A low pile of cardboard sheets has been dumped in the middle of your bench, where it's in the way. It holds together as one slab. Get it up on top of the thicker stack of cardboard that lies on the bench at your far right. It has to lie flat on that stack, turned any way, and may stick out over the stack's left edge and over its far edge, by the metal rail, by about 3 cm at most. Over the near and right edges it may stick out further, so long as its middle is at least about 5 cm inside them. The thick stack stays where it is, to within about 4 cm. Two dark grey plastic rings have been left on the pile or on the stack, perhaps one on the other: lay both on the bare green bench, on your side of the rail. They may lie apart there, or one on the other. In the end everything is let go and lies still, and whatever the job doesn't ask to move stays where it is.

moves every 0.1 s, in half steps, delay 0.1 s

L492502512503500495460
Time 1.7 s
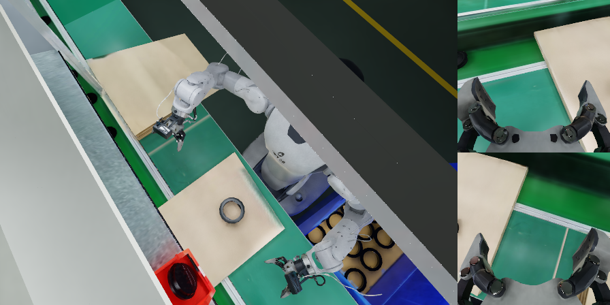C572 R432740333452557433418498557126e486753431 L538762200411527462461501592126e650777268

L487506523504502486460
L475506543506504478460
L467508555509504471464
L460506565510506469476
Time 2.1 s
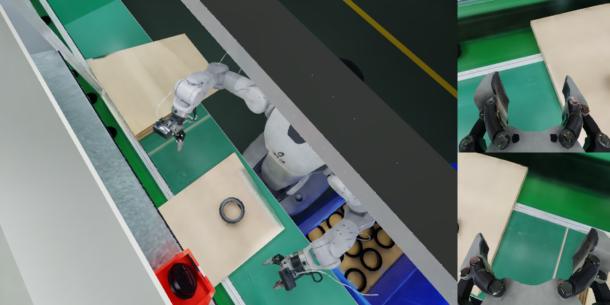C572 R432740333452557433418498557126e486753431 L535764205416540464461502592079e648776263

L458504566510506469488
L458504566510508469500
L458504566508508469500
L458506564509506467500e434438405
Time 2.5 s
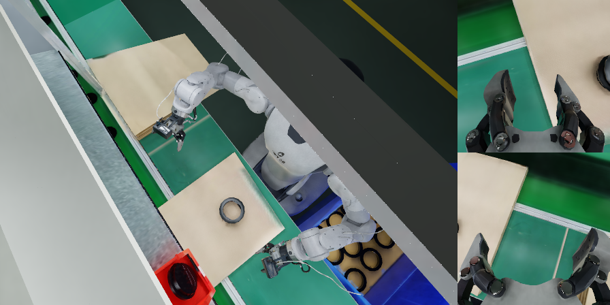C572 R432740333452557433418498557126e486753431 L528767218427562471465502594061e640770249

L458506566511506468500e426432409
L461508559507506466500
L459508563509506467500
L461508559507506466500e421362423
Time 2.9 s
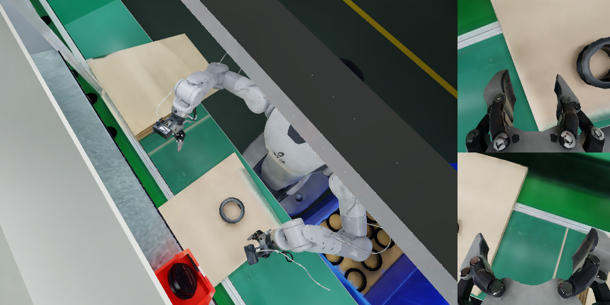C572 R432740333452557433418498557126e486753431 L520770232443580481468501595061e625757232

L464508552506504465500
L465508550506504465500
L464508554507504466500
L463512551506504468500
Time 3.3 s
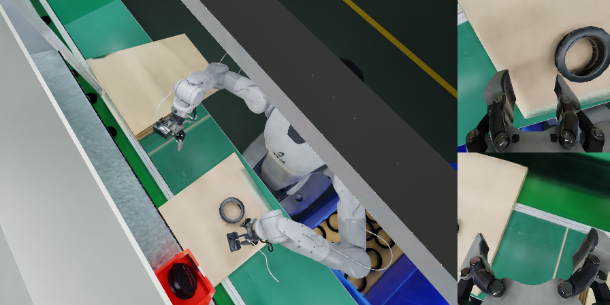C572 R432740333452557433418498557126e486753431 L513773246464593490472500596061e607733222

L466516544505504471500
L477512529503502479500
L486520516502500487500
L491528509502500492500
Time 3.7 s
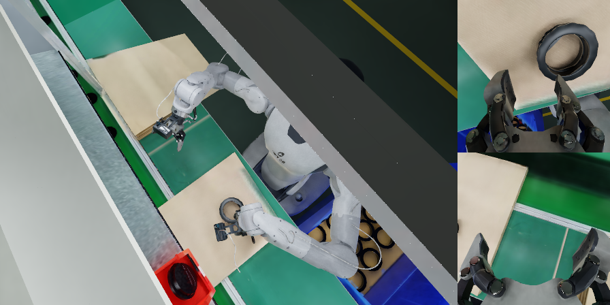C572 R432740333452557433418498557126e486753431 L508776254481598495475500597061e592722224

L494532508503500495500e485482504
L495526506e489474504
L496518498497500496500
L497516501
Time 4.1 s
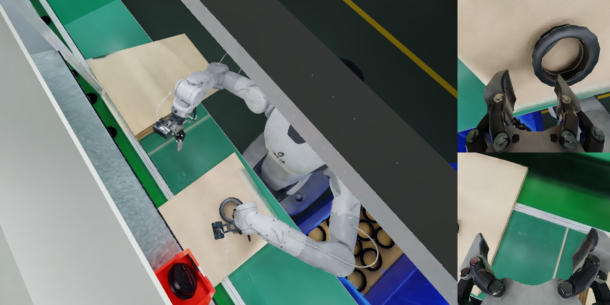C572 R432740333452557433418498557126e486753431 L507781256484599496475500597061e588719225

L496514503500500496500
L497514505e488476506
L497516505e491470505
L497510496499500497500
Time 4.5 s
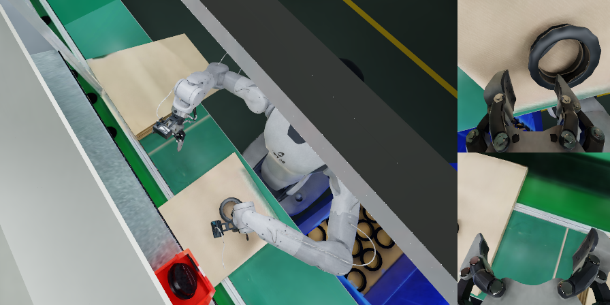C572 R432740333452557433418498557126e486753431 L506784258487599497475499597061e586718226

L499506497
hold
hold
hold
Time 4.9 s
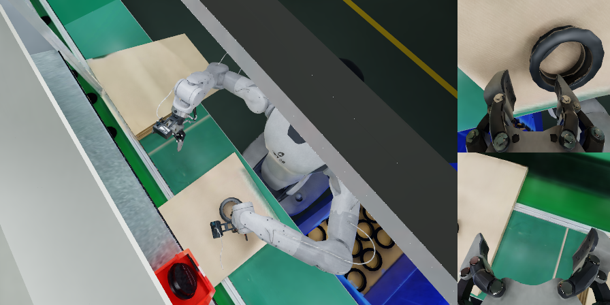C572 R432740333452557433418498557126e486753431 L506785257488599497475500597061e586716226

hold
L500514500
L500526500
L502536501
L502538501e496500503
L502540501e495496502
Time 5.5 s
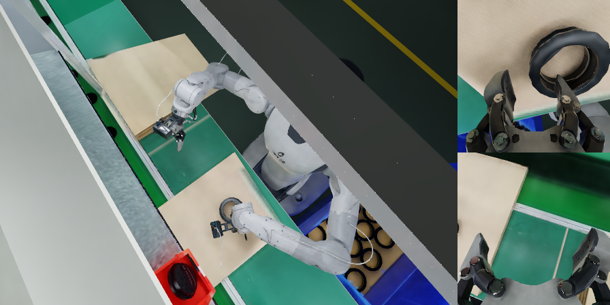C572 R432740333452557433418498557126e486753431 L506790257488599498475499597061e585718226

L500538496
L499538497
L500540500
L502538501
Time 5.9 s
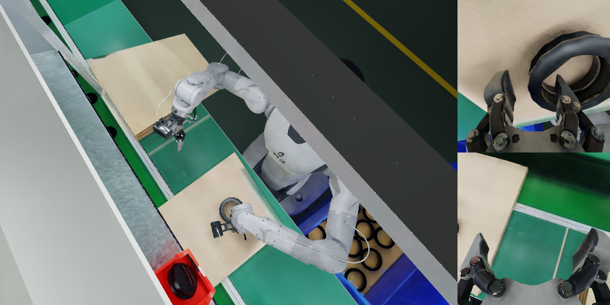C572 R432740333452557433418498557126e486753431 L505797257488599497475500597061e584719226

L502534501
L502522501500500500460
L500508500500500500460
L500502500499500502460
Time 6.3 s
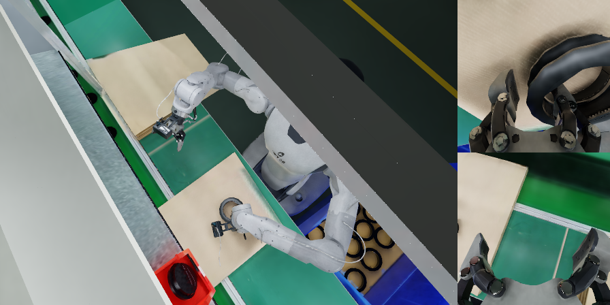C572 R432740333452557433418498557126e486753431 L506802257488599497475500597040e584722227

L500500500499500502470
L500502500500500500482
L500502500500500500483
L500500500500500500484
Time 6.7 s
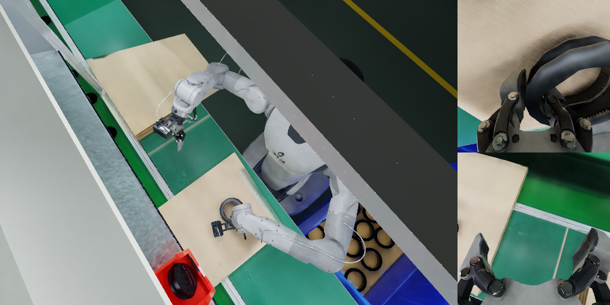C572 R432740333452557433418498557126e486753431 L506802257487599497475500597017e584722227

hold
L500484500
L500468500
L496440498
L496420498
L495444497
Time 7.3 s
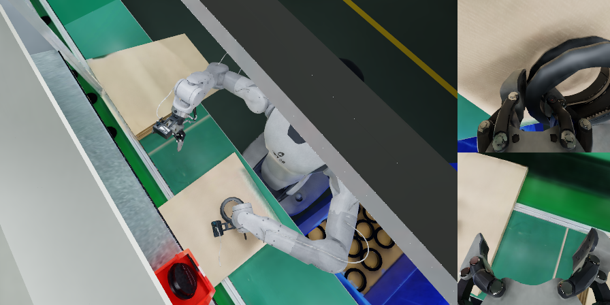C572 R432740333452557433418498557126e486753431 L506795258489599497475500597011e584718226

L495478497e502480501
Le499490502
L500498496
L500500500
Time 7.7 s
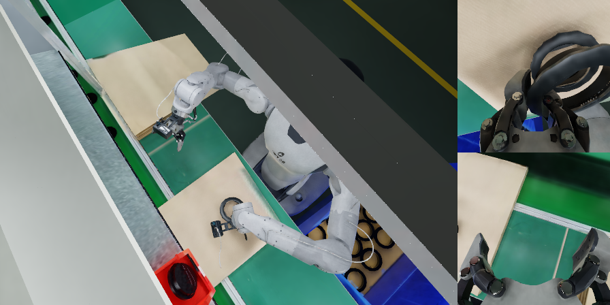C572 R432740333452557433418498557126e486753431 L506790257488599497475500597005e585714226

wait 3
L514496480
L530494461
L541494446500492500496
L546496444500490500496
